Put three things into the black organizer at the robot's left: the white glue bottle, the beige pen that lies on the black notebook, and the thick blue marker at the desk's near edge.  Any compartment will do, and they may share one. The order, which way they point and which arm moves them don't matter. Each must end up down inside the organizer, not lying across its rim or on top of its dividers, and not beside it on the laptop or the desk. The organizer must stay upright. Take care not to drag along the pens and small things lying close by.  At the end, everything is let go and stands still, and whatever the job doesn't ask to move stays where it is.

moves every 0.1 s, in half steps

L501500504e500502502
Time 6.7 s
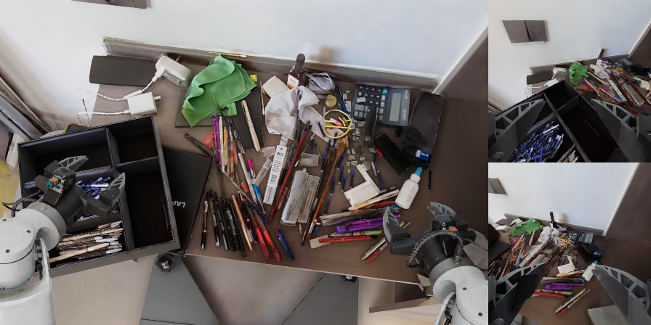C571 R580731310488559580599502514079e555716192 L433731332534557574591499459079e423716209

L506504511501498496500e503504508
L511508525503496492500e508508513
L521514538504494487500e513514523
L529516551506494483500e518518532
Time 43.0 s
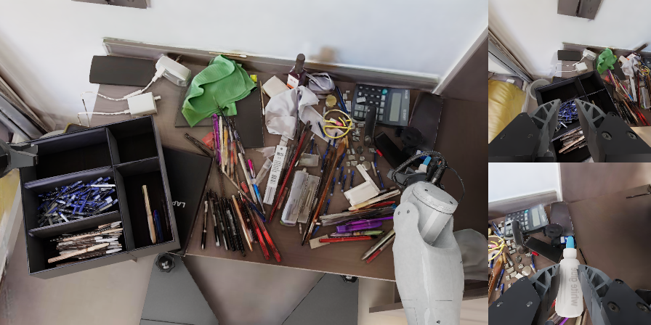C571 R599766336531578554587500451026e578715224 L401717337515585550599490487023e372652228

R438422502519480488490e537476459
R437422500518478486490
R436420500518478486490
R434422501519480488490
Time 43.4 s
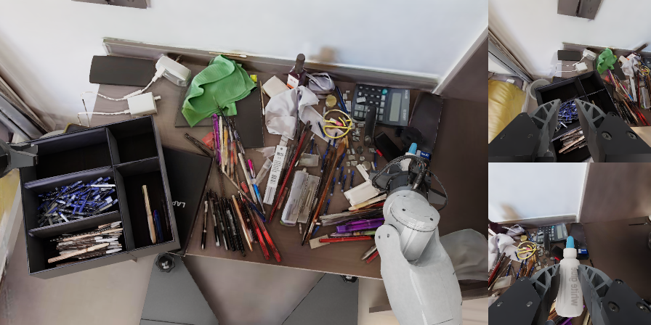C571 R587750337529567568593497464026e583712217 L401717337515585550599490487023e372652228

R460454501511488493490
R486486498e512492498
Re510492501
hold
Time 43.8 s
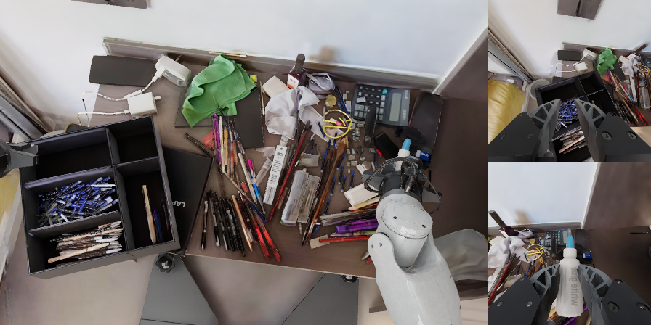C571 R583746337528564571594495467026e585711216 L401717337515585550599490487023e372652228

hold
R490502503499500504490e497502504
R467514510499500510490e490508513
R432526521498498516490e479518527
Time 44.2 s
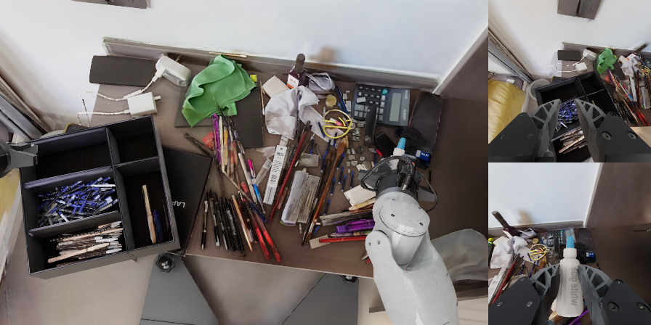C571 R579748338525566571594499467026e583712218 L401717337515585550599490487023e372652228

R391538528495494525490e469524542
R354538539494492533490e459526558
R320534544493488537490e451526573
R288524542491484536490e443522586
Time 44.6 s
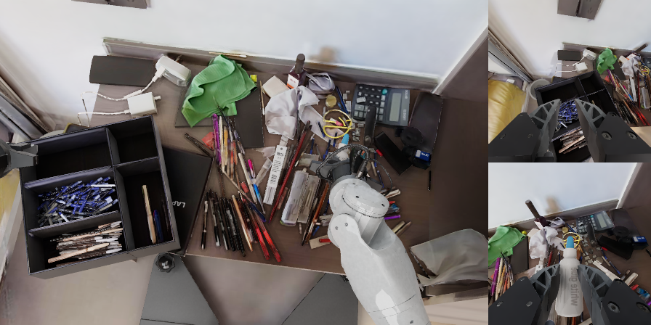C571 R549756345505574567594519472026e575716230 L401717337515585550599490487023e372652228

R263510535488480534490e436516597
R243494523488474532490e429504606
R241478508487468524490e426492611
R246470487486464514490e422478613
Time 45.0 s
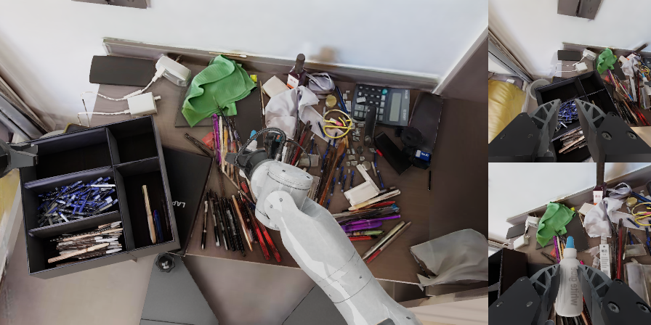C571 R499756347478579557592536485026e562717250 L401717337515585550599490487023e372652228

R262464468489464506490e422466611
R290466453490464497490e423454605
R325472442492466487490e424444595
R362478443497468480490e426438584
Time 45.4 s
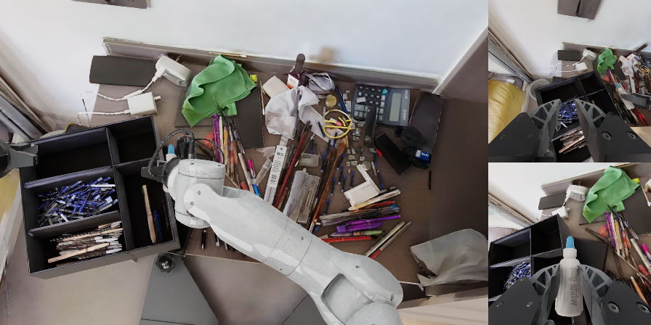C571 R459752336469585543595532504026e547708269 L401717337515585550599490487023e372652228

R396486447499472476490e433436571
R430492457502478471490e439438558
R453496468505484473490e445442545
R471498478505488477490e458452534
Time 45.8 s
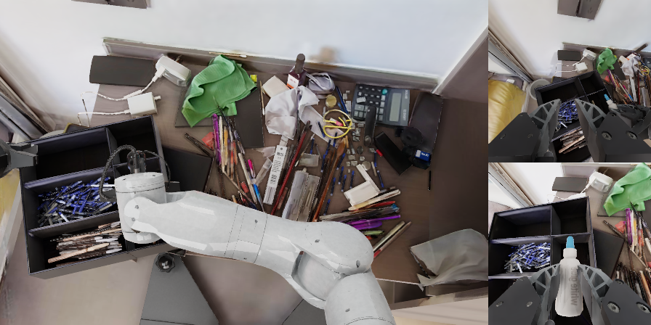C571 R446751327479589539597515517026e536697280 L401717337515585550599490487023e372652228

R487498490506492481490e471464522
R493496495505494489490e481478512
R496498499e493490505
hold
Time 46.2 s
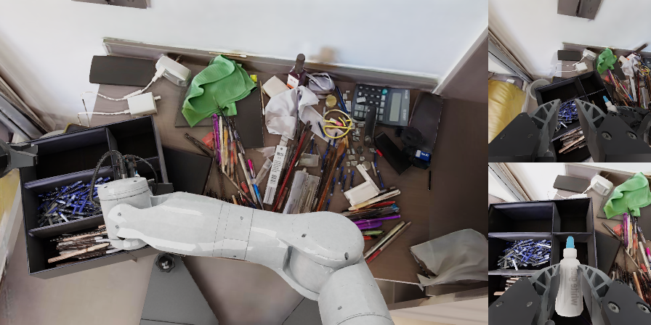C571 R445751326484590541598508521026e532693283 L401717337515585550599490487023e372652228

hold
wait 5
R504510499498500498490
R506522499498500496490
R508530499495498495490
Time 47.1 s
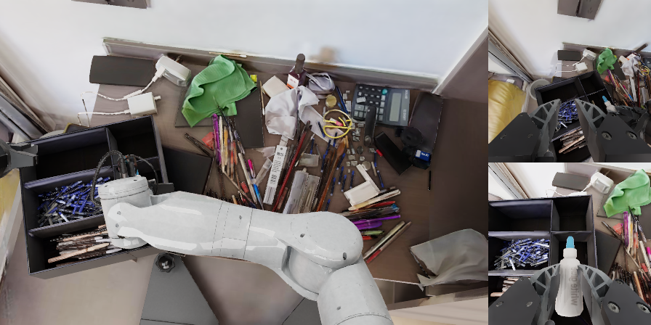C571 R446753326485590540598508520026e532693283 L401717337515585550599490487023e372652228

R506532499495498495490e495488507
R504520499e497484510
R505516505499498496490
R502522502498498496490
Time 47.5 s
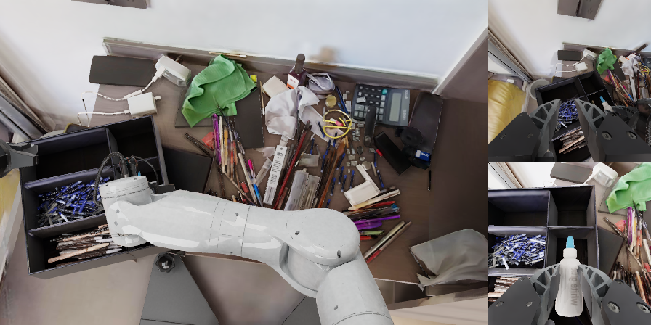C571 R446758326487592537597505522026e531691283 L401717337515585550599490487023e372652228

R504532499495500495490
R502532498
R502520498
R502518498498498496490e493490505
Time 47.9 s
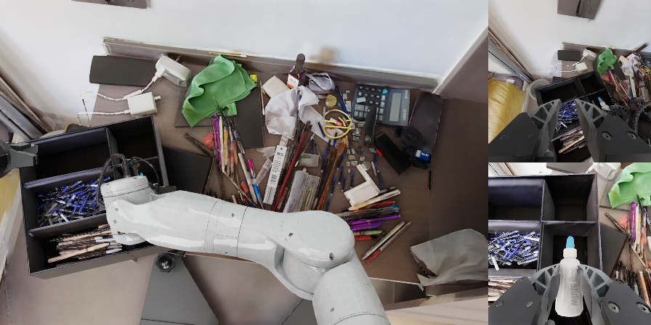C571 R447763326488593535598504522026e529692283 L401717337515585550599490487023e372652228

R500520498e489488506
R502520504
R502520502498500496490
R500518500
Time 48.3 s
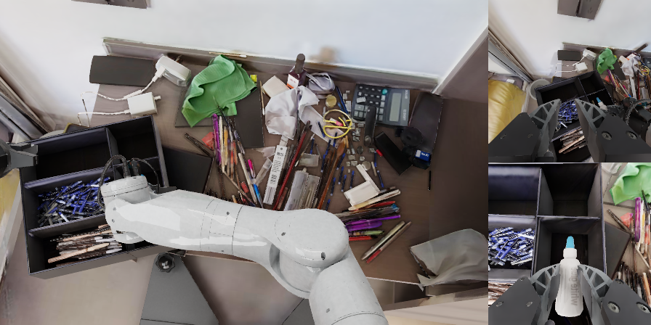C571 R447766326490593534597502522026e527690283 L401717337515585550599490487023e372652228

R500516498
R502514498
R502514498498498498490
R500514498
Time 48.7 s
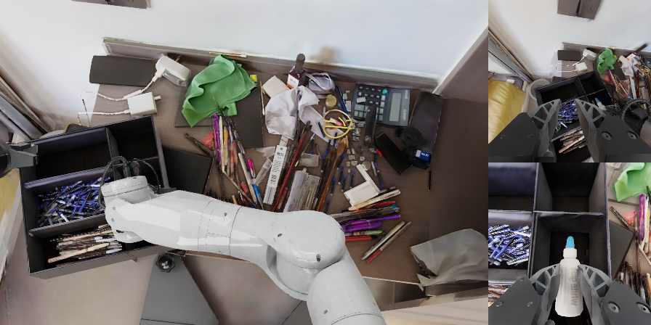C571 R447769326490594533597502523026e526691283 L401717337515585550599490487023e372652228

R500512498
R500512498
R500512498500500498490
R502512498
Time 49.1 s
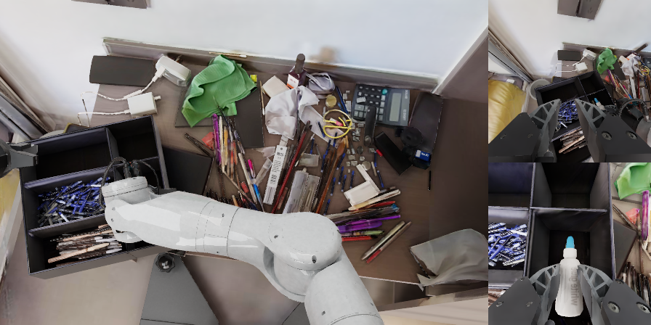C571 R447771326491594533597502522026e525691282 L401717337515585550599490487023e372652228

R500512498498498498490
R502512498
R502510498498500498490
R500512498
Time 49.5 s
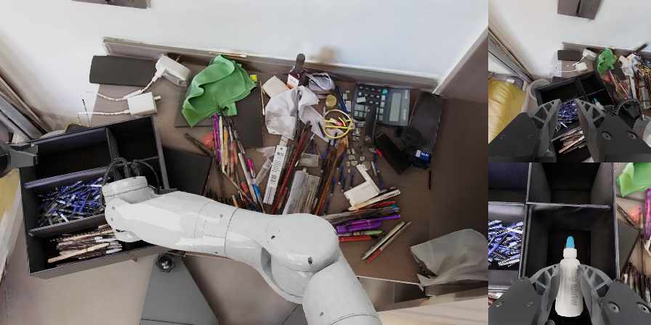C571 R447773326492595532597501523026e524691282 L401717337515585550599490487023e372652228

R500512498
R500512498500500498490
R502508498
R500504498
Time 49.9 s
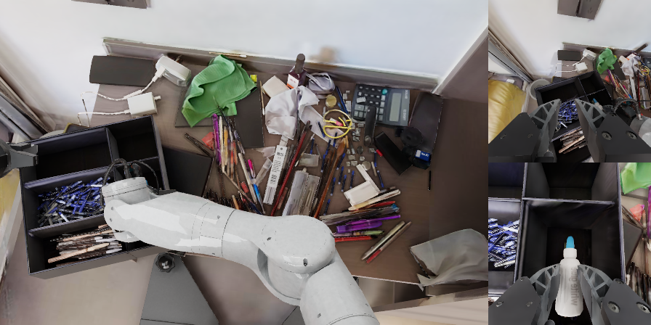C571 R447775326492595531597500523026e523692281 L401717337515585550599490487023e372652228

hold
hold
R500500498500498498518
R500500498500498498518
R500500500500500500516
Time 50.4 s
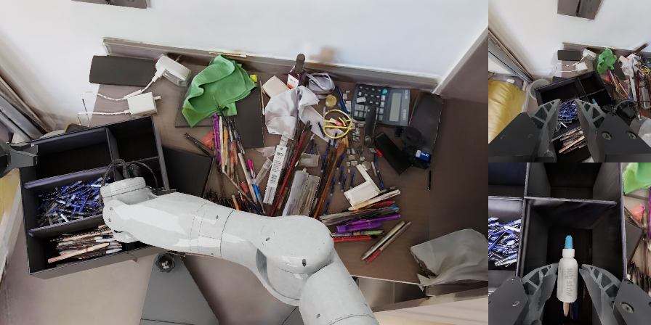C571 R446775326493595531597500523040e522691281 L401717337515585550599490487023e372652228

hold
hold
hold
hold
R504454499502500502500
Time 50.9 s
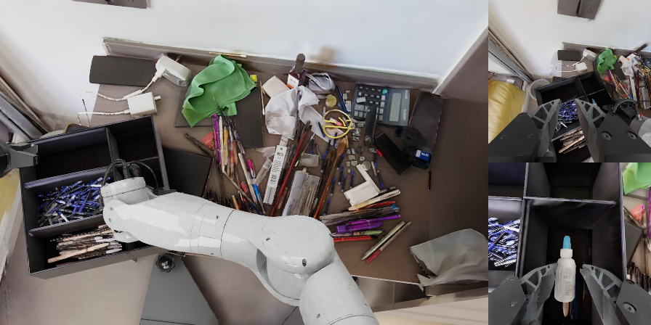C571 R447774325493595531597500523042e523691282 L401717337515585550599490487023e372652228

R504406499506498501500
R502378504509498509500
R508376503510500515500
R521380503509500519500
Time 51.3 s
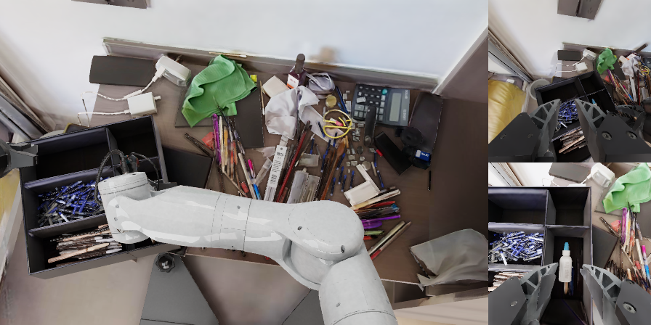C571 R449752325487592536597505523042e533687286 L401717337515585550599490487023e372652228

R524380501509500523500e583452532
R516428502506500515500e553460523
R509470507506498503500
hold
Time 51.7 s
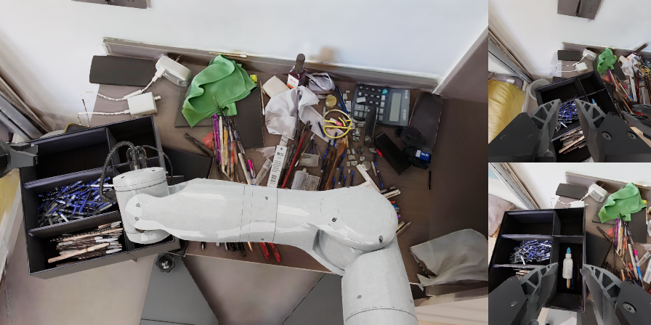C571 R451740325479590539596512524042e542682290 L401717337515585550599490487023e372652228

hold
hold
hold
hold
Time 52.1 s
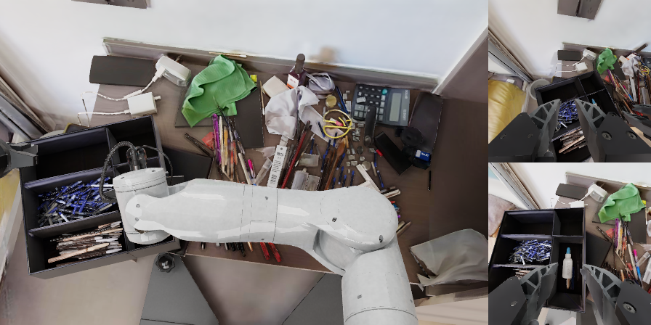C571 R451740325479590539596512524042e542681290 L401717337515585550599490487023e372652228

hold
hold
hold
hold
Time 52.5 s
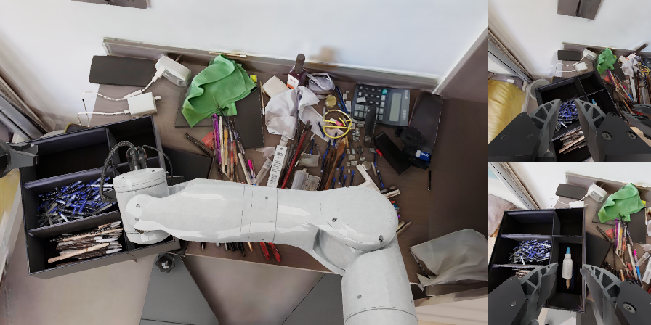C571 R451740325479589540596512524042e542681290 L401717337515585550599490487023e372652228

hold
hold
hold
hold
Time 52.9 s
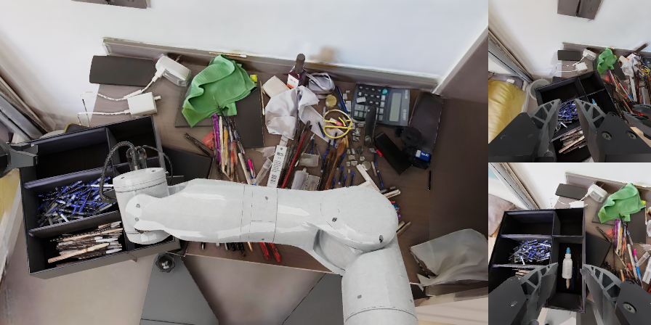C571 R451740325479589540596512524042e542681290 L401717337515585550599490487023e372652228

done
